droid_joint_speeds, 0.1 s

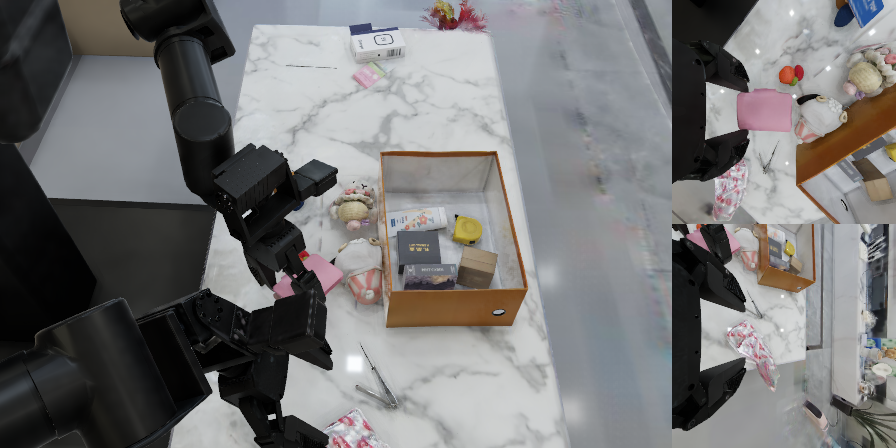R joints 17 -61 16 -129 -80 27 -47, 368 -281 187, 62 0 -78, 0 -100 0, 82. L joints -19 12 -71 -94 110 -31 73, 290 -77 74, 16 -16 -97, 76 -61 22, 69. Camera 385 -550 911, -3 60 -80, 100 5 0

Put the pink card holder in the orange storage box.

[0.00, 0.00, 0.00, 0.00, 0.00, 0.00, 0.00, 0.00, -0.10, 0.04, -0.15, -0.04, 0.10, -0.19, 0.00, 0.30]
